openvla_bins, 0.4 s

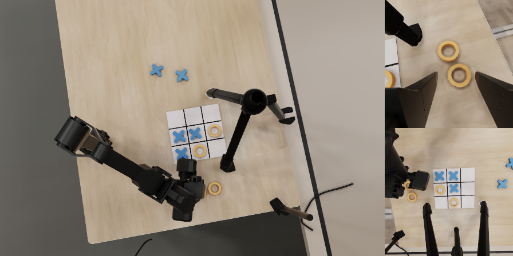R 15 199 1323, 57 17 81, -9 99 -15, 53. Camera 1382, 0 -15 -99

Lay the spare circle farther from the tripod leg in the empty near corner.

128 131 129 128 127 130 159
